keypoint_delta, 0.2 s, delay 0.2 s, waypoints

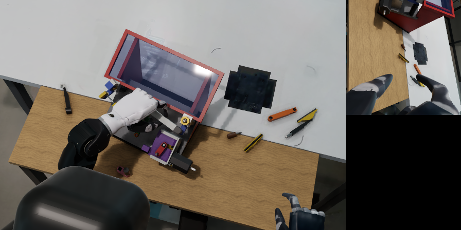R 248 1096 274, -27 60 75, 28 -70 66, 35, tips 2 88 169, 1 142 182, -12 97 120, -32 101 120, -51 103 119. L -23 1145 509, 58 82 2, 56 -41 72, 14, tips -13 112 155, -13 154 160, 5 116 106, 20 117 104, 41 119 105. Camera 1315, 0 91 41, 100 0 0

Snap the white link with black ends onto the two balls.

R500501500499502497501494503t500500500i500499500 L501502499494506491509495511t500500500i500500500m500500500
